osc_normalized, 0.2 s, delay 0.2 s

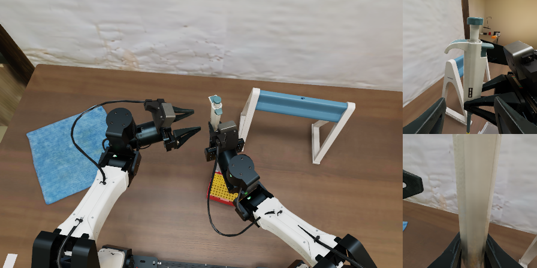R 379 12 267, 93 38 -2, 38 -93 0, 23. L 358 71 317, 40 -92 -1, -92 -40 3, 53. Camera 21 32 918, 45 2 -89, 8 -100 2

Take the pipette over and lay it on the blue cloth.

[0.000, 0.000, 0.000, 0.000, 0.000, 0.000, 1.00, 0.000, 0.000, 0.000, 0.000, 0.000, 0.000, -0.10]
